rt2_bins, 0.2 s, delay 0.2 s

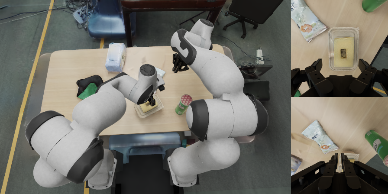R 503 -214 242, -17 28 -95, -86 -51 0, 10. L 353 -42 169, -1 -2 -100, -90 -43 1, 85. Camera -19 -11 1130, 37 -2 -93, -3 -100 1

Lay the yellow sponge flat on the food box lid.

0 128 128 128 128 128 128 226 131 132 133 128 128 128 0
